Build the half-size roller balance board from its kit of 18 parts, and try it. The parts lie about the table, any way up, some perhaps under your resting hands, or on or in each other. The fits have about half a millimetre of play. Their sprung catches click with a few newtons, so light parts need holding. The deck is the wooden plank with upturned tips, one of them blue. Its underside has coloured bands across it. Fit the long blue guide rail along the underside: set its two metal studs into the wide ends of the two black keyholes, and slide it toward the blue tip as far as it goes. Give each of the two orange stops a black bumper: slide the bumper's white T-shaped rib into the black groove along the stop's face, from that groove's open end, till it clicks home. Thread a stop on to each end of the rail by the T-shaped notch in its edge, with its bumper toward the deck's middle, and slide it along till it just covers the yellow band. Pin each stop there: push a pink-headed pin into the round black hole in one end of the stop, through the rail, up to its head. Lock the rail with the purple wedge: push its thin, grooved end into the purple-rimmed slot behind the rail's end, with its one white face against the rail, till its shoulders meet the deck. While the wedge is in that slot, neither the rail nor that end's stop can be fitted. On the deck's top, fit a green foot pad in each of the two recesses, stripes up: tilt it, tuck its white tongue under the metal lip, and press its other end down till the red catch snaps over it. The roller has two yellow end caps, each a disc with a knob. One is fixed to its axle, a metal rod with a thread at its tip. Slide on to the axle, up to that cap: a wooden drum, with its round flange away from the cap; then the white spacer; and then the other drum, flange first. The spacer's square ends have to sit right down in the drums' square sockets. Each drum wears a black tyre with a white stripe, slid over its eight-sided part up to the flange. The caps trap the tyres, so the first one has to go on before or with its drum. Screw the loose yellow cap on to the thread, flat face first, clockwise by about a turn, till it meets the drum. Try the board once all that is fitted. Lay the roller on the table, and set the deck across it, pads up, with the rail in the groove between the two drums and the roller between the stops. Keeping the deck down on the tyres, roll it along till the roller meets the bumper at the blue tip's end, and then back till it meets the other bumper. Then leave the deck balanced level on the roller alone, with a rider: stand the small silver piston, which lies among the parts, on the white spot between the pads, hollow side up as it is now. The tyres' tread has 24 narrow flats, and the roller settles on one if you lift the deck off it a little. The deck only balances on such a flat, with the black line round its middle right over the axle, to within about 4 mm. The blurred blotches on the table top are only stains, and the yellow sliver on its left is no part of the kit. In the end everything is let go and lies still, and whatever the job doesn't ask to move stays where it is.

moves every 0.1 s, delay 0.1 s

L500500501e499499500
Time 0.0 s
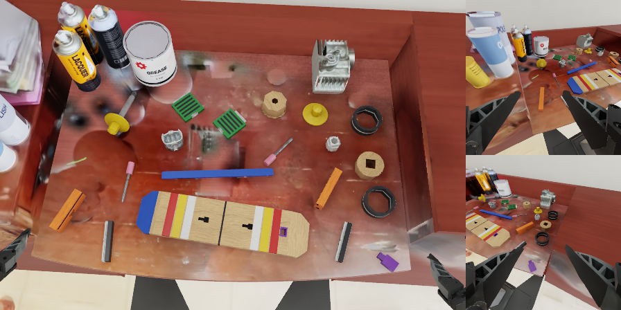C567 R601692289472561574593499536082e583693183 L401691300533558574592499460083e412693192

L501499503500501501500e495498501
L503497506500504501500e490495504
L505495510500506502500e484491506
L506494514499507503500e479488508
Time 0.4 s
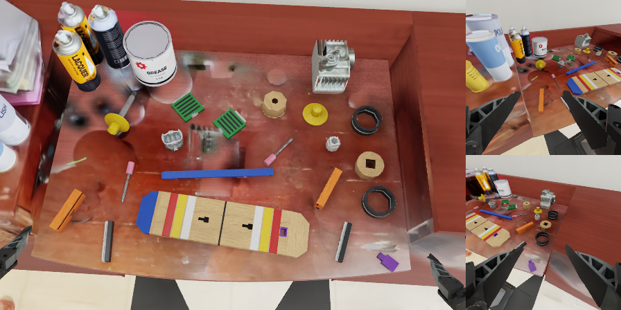C567 R601692289472561574593499536082e583693183 L402690302536558573590500456083e409691194

L508493516499508503500e475485510
L510492518499509504500e473482513
L513493520498510504500e470478516
L517493523497512505500e468474520
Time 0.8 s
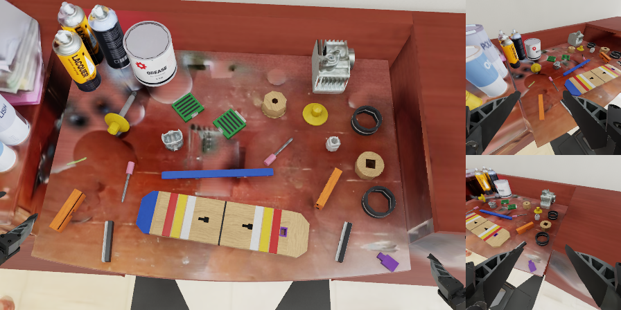C567 R601692289472561574593499536082e583693183 L406687308541560568584503447083e400686198

L519494524497513505500e467470524
L522494525496514505500e468467528
L525497525495514506500e470464532
L528498525495514506500e473462535
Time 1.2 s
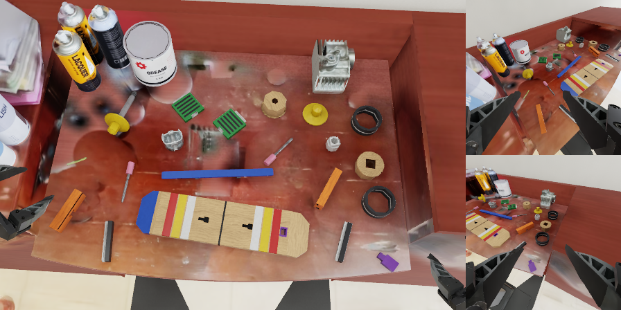C567 R601692289472561574593499536082e583693183 L415684318549566557573506432083e388674209

L531501524494514506500e477460539
L533504523493514507500e481457543
L536507522493514508500e486455546
L537510521492513508500e492455549
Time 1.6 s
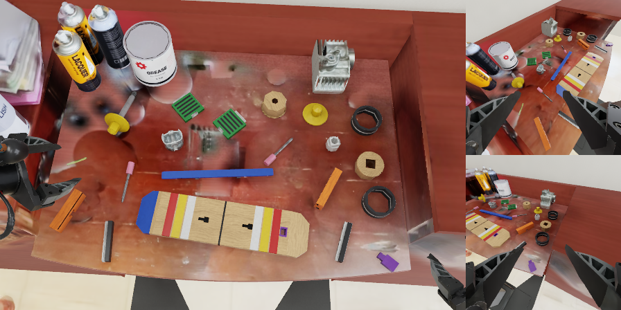C567 R601692289472561574593499536082e583693183 L429684327553574542557506418083e380657225

L538514518491513508500e498455552
L539518516491512509500e505457553
L540521515491512509500e512458554
L538518514493511510500e519459553
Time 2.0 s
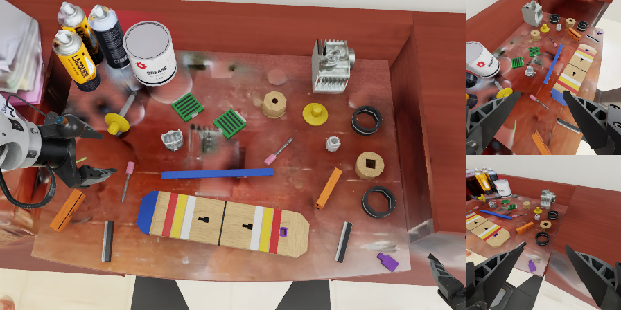C567 R601692289472561574593499536082e583693183 L447691334549585521539500408083e382638249

L537520512493510511500e525462552
L536525509493510511500e531466551
L535527508494509511500e536469549
L534528505494508511500e540473546
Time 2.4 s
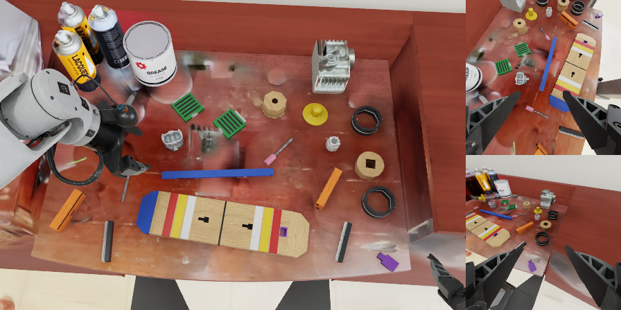C567 R601692289472561574593499536082e583693183 L461698338539591509529497404083e392625266

L532528504495508512500e544477542
L530528503496507512500e547482538
L529528502497507511500e548485534
L527527501498507510500e548489529
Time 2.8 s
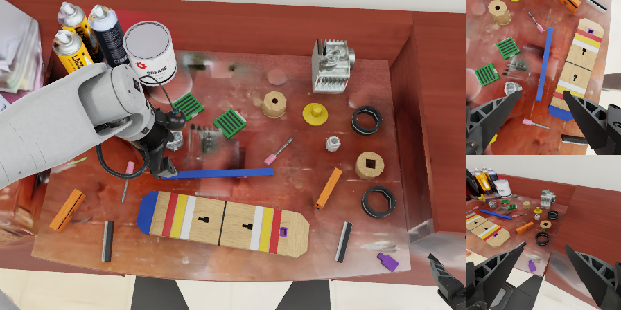C567 R601692289472561574593499536082e583693183 L476710339524597499519495402083e413616283

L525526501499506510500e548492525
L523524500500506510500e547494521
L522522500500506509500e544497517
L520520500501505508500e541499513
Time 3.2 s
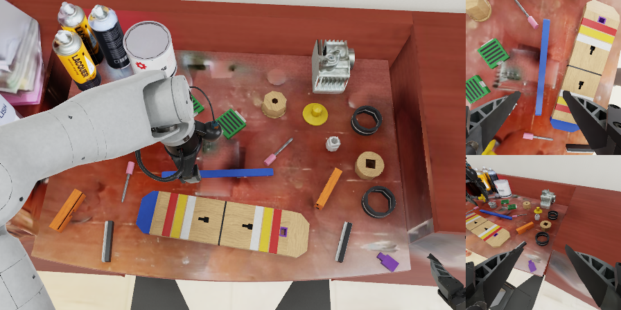C567 R601692289472561574593499536082e583693183 L484719339512599498512496401083e429613290

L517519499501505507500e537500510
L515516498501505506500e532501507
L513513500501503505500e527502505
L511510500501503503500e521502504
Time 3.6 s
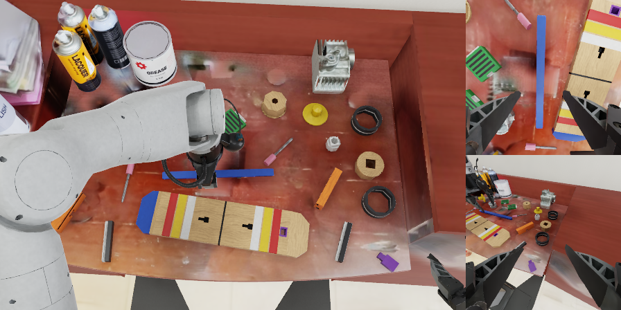C567 R601692289472561574593499536082e583693183 L492726338502600499506499400083e444612294

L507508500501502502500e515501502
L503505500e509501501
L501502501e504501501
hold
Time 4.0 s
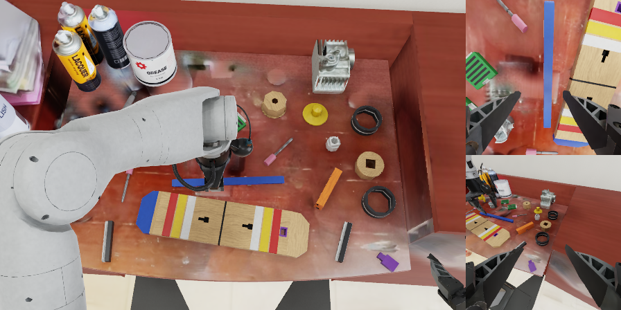C567 R601692289472561574593499536082e583693183 L494728337501600500504500400083e449613294

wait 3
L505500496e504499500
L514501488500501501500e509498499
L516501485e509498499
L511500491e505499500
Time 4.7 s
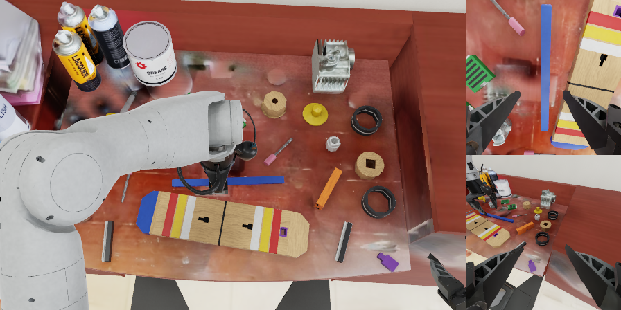C567 R601692289472561574593499536082e583693183 L497729335500600500504500400083e451612294

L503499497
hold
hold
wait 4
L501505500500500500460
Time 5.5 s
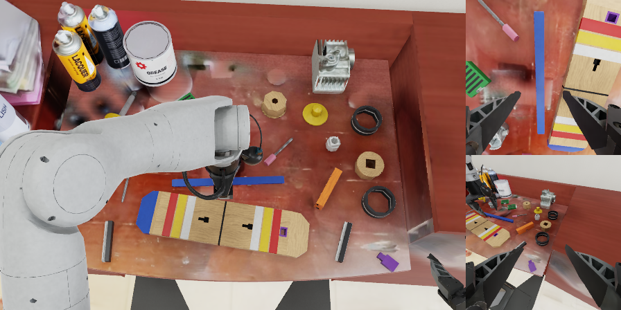C567 R601692289472561574593499536082e583693183 L499729333500600500503500400083e452612294

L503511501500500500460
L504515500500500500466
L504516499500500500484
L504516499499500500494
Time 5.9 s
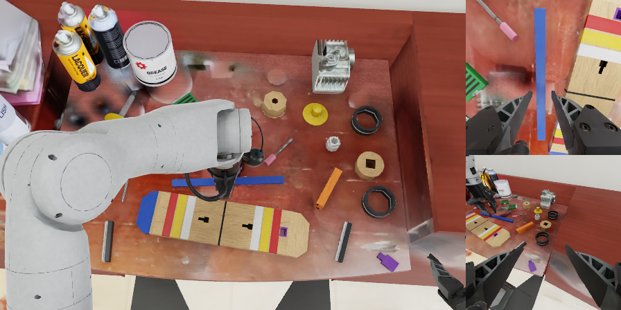C567 R601692289472561574593499536082e583693183 L499733334500600501503501400038e453615295

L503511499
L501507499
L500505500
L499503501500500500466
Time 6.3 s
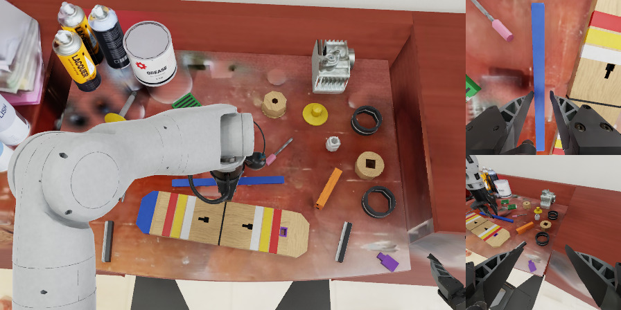C567 R601692289472561574593499536082e583693183 L501736333500600500503500400035e454617296

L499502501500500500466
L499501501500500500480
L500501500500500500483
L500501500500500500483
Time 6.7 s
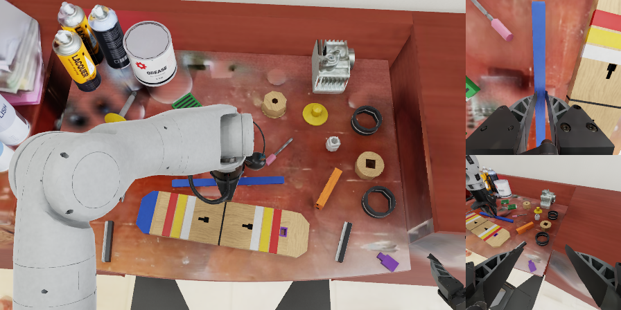C567 R601692289472561574593499536082e583693183 L501737333500600500503500400018e454617296

L499501500500500501483
L499495500
L500489500
L500485501
L500484501
L500484501
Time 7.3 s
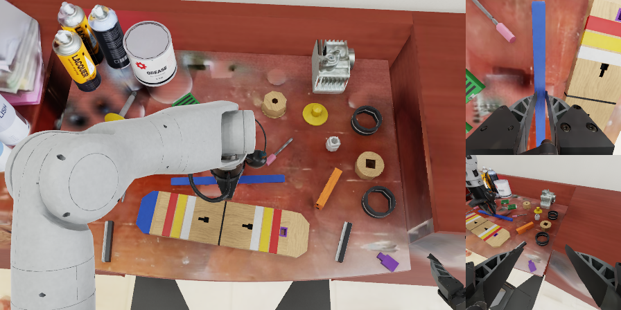C567 R601692289472561574593499536082e583693183 L501733333499600500503500400018e454615295

L500484501
L500491501
L500491501
L500488499
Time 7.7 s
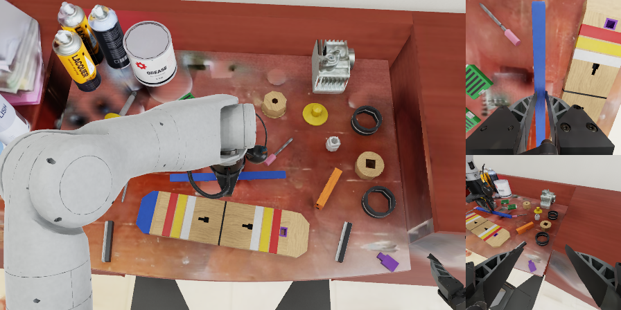C567 R601692289472561574593499536082e583693183 L500728333499600500503500400018e454611293

L500484500e503487492
L500484501e503487492
L499485502
L499485501
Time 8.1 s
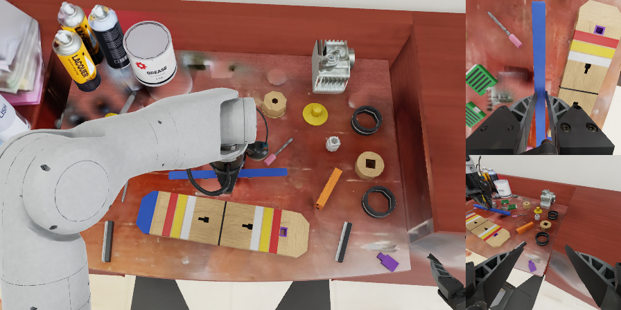C567 R601692289472561574593499536082e583693183 L501722333499600500504500400018e454608292

L499491500
L500497500
hold
hold
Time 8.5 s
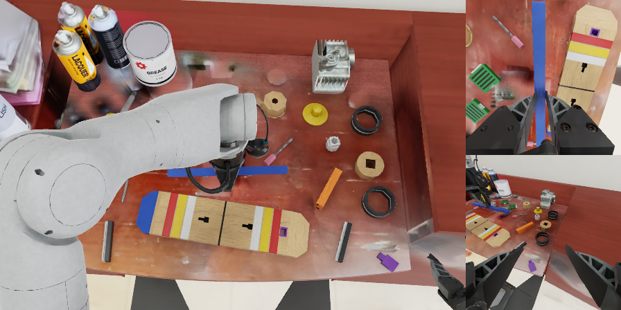C567 R601692289472561574593499536082e583693183 L501719333499600500503500400018e454606290

hold
L501503493500502500490e499498499
L504511475500506500490e500495496
L507519454500510499490e502491494
L505521441499512500490e503489492
L501518442499511500490e503490492
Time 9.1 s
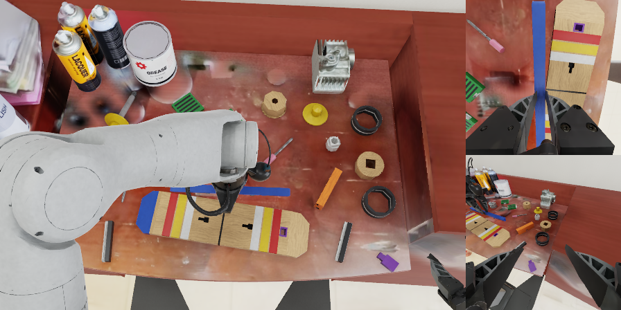C567 R601692289472561574593499536082e583693183 L502725321500600501494500400018e454604289

L499511460500508500490e502493494
L498504483500503501490e501496497
L500500497
hold
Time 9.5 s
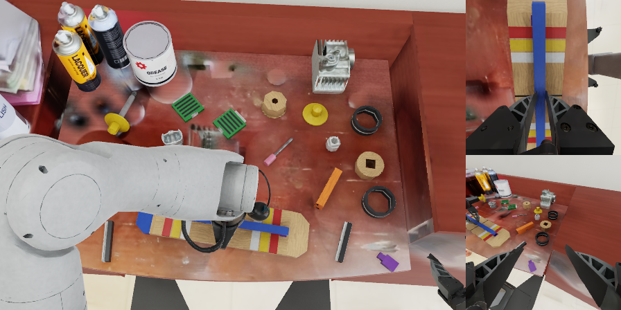C567 R601692289472561574593499536082e583693183 L501729307499600500485500401018e455602287

hold
hold
L500500502
L501501503
L501501503
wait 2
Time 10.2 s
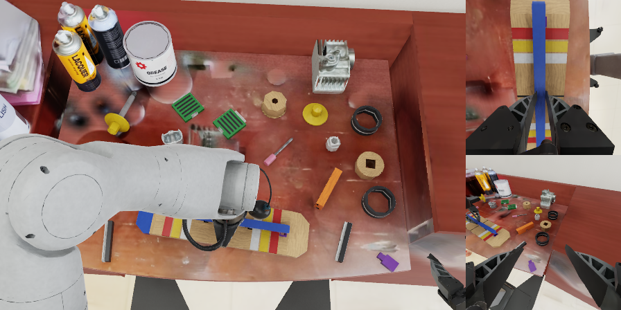C567 R601692289472561574593499536082e583693183 L502729308500600500485500401018e455602287

hold
hold
hold
L499501499
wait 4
L500501500
L500502500
L500503501
L500503501
L499502501
